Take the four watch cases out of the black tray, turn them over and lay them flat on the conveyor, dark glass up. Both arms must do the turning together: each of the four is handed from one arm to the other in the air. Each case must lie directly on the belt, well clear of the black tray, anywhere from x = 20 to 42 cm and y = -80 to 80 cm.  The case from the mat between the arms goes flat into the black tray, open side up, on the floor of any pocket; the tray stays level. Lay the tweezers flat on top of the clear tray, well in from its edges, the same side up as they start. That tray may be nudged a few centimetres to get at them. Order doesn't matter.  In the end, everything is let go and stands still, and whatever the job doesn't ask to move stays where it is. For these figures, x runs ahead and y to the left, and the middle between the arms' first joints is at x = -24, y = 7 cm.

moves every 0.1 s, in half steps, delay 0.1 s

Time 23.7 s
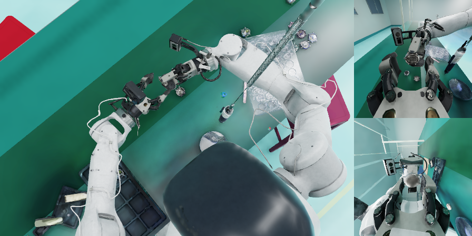C580 R488771329410500456500600500043e600748306 L489770330569500573573500431065e449743210

R502500501 L498500499
R503500502 L495500496
R511500511 L485502486
R518502522e505486514 L478502476497500500500
R526510535508500493490e506478522 L466510459487492500500
R531520539515498487490 L459516445480486500500
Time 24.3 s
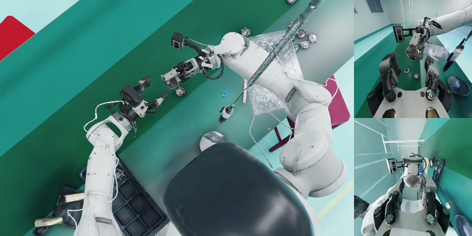C580 R490772331410501456501600501043e600747307 L486771327568502573573499432065e446743205

R528534545528496481490 L455534427466476501500e459502393
R527548546538494474490 L453544418453468502500e462494382
R525556550545494469490 L458552404444464500500
R525558552549494467490 L460554405442462500500
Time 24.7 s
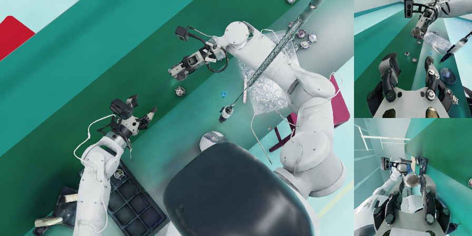C580 R497781339414525455516596523043e600742312 L475780313551526582586483452065e439743185

R525558550549492467490 L459554403439462501500
R523556548549492467490 L458552404439460501500
R522558547547492466490 L456552407439460501500
R524558547547492466490 L456554407439460501500e501498476
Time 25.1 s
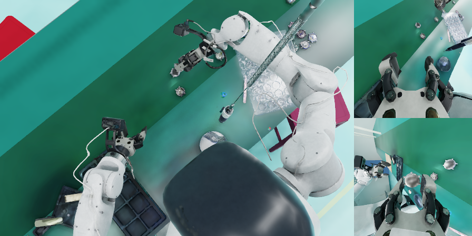C580 R502795349428560466537575555043e600737316 L465793293527563573595470492065e436739170

R523558546549492467490 L453554408440460502500e505502491
R523558546549492467490 L454554409440458502500
R521558544546492467490 L455554412440458502500
R521558544546492467490 L455554414440460502500
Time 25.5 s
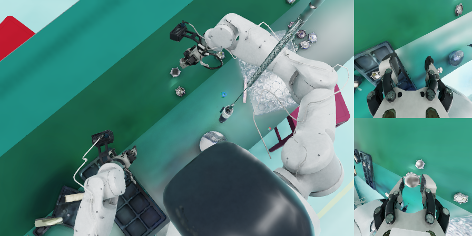C580 R508808359448584488548540578043e599735318 L454806272507591542591477534065e436739169

R518558539542492469490 L456556423446464501500
R515560532538492474490 L459558433450468502500
R508558522526494482490 L470556454466478501500
R506556512514496488490 L481552475480486502500
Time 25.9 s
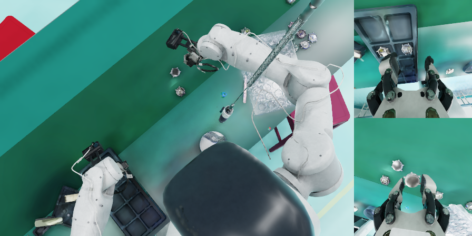C580 R512821368466593512549506587043e595736318 L446818256501600506579496561065e435739176

R502538507506500495490 L491538488492494501500
R500522503 L498524496
R499510502 L500512500
R501506498 L502504501
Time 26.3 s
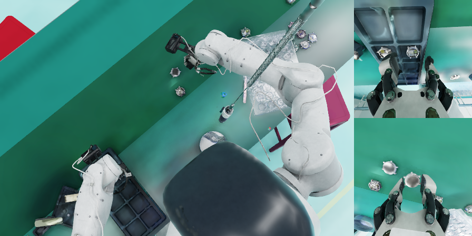C580 R513827369469594517548500588043e592738317 L444824254500600500577500564065e436740178

hold
hold
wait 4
R500506500 L500504500500500500476
R500510500 L500510500500500500476
